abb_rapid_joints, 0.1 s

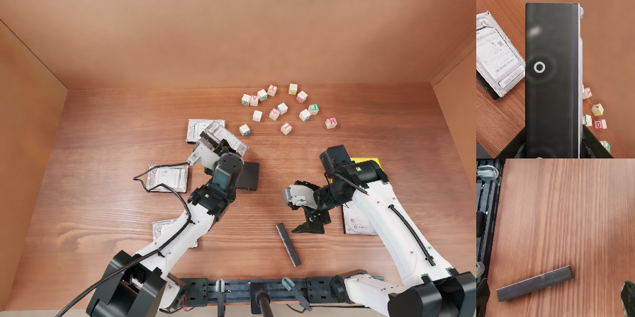R joints 12 83 65 -76 -39 -79, 200 -98 174, -19 60 -77, 98 5 -21, 91. L joints -32 88 47 11 -31 -69, 406 100 186, 91 5 -41, 36 -57 74, 26. Camera 74 56 881, 38 0 -92, -1 -100 0
T_ROB_R: MoveAbsJ [12.0,83.3,65.3,-76.1,-39.0,-78.6], vmax, fine, tool0;
T_ROB_R: g_MoveTo 90.6;
T_ROB_L: MoveAbsJ [-32.1,87.7,47.4,10.8,-31.2,-69.5], vmax, fine, tool0;
T_ROB_L: g_MoveTo 25.6;

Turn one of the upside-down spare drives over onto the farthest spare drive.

T_ROB_R: g_MoveTo 91.0;
T_ROB_L: MoveAbsJ [-28.0,93.9,53.6,12.8,-32.6,-82.5], vmax, fine, tool0;
T_ROB_L: g_MoveTo 0.0;
